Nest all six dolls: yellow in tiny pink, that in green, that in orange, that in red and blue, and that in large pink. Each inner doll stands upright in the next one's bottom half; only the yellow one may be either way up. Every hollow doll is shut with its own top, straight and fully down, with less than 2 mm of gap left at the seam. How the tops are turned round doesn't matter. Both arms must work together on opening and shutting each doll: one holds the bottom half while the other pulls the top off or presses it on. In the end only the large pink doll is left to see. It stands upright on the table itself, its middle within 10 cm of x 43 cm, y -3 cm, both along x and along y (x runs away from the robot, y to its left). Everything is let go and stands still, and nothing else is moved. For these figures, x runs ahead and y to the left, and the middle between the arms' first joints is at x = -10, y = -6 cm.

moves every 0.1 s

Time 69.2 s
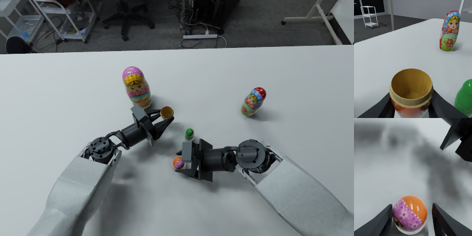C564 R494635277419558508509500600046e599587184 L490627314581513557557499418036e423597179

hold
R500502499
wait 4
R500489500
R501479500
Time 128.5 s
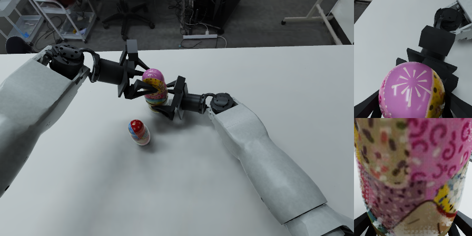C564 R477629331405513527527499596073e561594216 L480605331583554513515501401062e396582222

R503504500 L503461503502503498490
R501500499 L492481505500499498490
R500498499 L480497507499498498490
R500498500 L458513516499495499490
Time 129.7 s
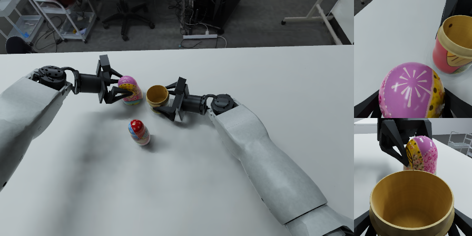C564 R478631331405514527527499596073e561594216 L454628342580554527533499406062e396582221

L503505500500500498517
L502503499500500499515
L503499498
L503496499
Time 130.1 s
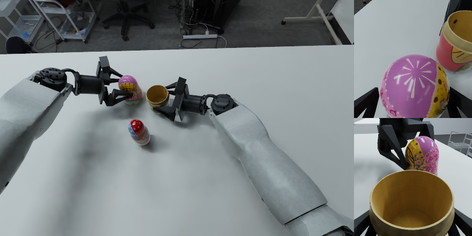C564 R478631331405514527527499596073e561594216 L453630343580553528534499406078e396583221

L504495499
L504496499
L503497499
L501498500
hold
L501488500
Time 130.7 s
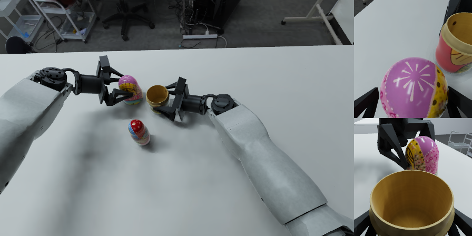C564 R478631331405514527527499596073e561594216 L454629343580553528534499406078e396582221

L501478499
L501457498500501500494
L498442498500500500494
L497444480501501500500
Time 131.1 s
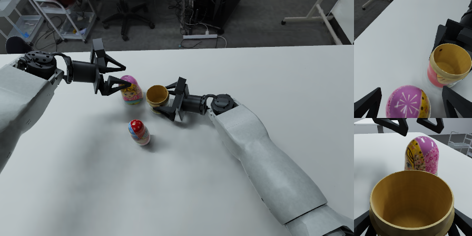C564 R478631331405514527527499596073e561594216 L456610342581551528533500406071e392581219

L500456461501503501500
L503485443498504501500
L502506455497502501500
L501510456498501501500
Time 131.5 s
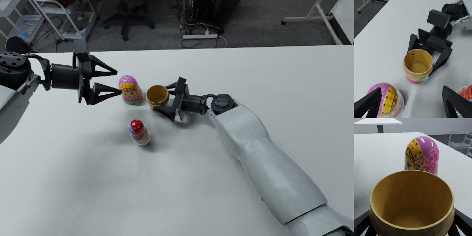C564 R478631331405514527527499596073e561594216 L456602325581552525529500404071e383579207

L502505468
L504500460499502500500
L500505472
L500504464499501500500
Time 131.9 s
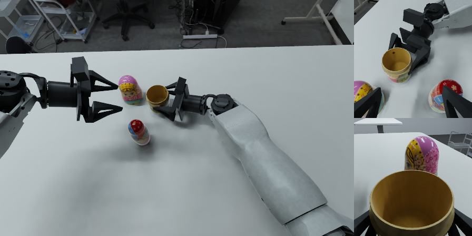C564 R478631331405514527527499596073e561594216 L457602313582552524528500404071e380579196

L500504473
L503504468499502500500
L502508466
L501508470
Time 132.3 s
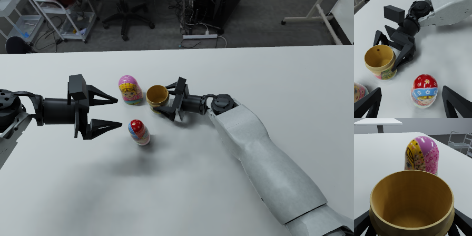C564 R478631331405514527527499596073e561594216 L459603302583552522526500404071e378578187

L501512477499501501500
L500511489
L499507495
L499503499
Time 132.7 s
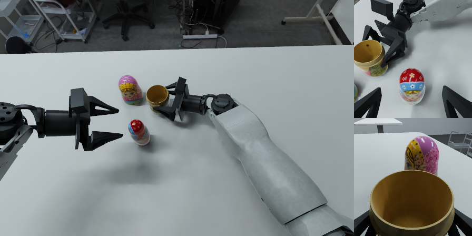C564 R478631331405514527527499596073e561594216 L459606297583552521526499403071e377577183

L499502500
L499502500
L499502500
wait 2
L508507503
L517514506
L522522507
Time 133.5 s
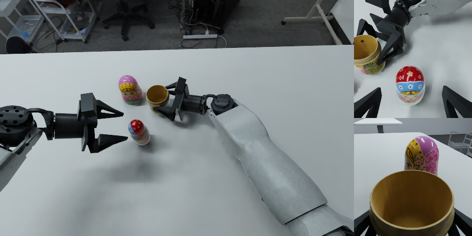C564 R478631331405514527527499596073e561594216 L461610297582554521525499403071e378578184

L522523510
L513521507
L506518505
L503510504500500499460
